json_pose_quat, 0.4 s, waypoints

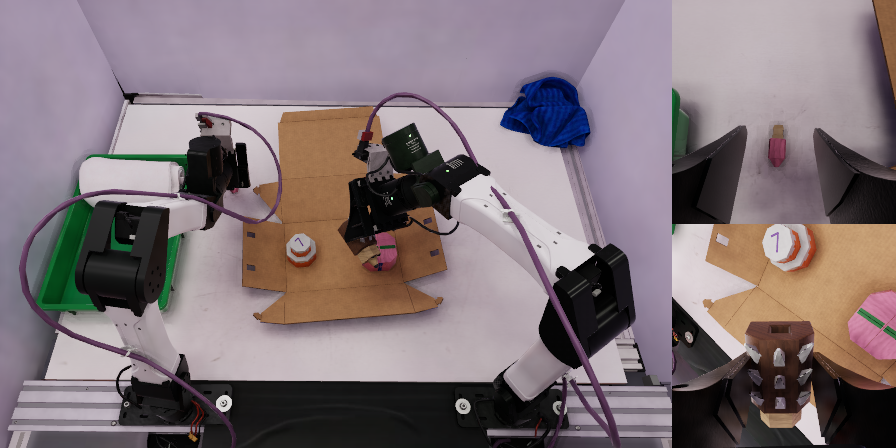R 274 -25 176, 20 64 -74, 52 -71 -48, 46. L 497 255 78, 91 -2 -41, -2 -100 1, 55. Camera -178 9 943, 52 1 -85, 1 -100 0
{"right": {"position": [0.274, -0.025, 0.176], "rotation": [0.309, -0.906, -0.221, -0.186], "gripper": 0.046}, "left": {"position": [0.497, 0.255, 0.078], "rotation": [0.008, 0.841, -0.004, 0.541], "gripper": 0.055}}

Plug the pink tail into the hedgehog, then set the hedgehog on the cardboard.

{"right": {"position": [0.275, -0.024, 0.176], "rotation": [0.310, -0.905, -0.223, -0.188], "gripper": 0.002}, "left": {"position": [0.490, 0.258, 0.069], "rotation": [0.004, 0.849, -0.006, 0.529]}}
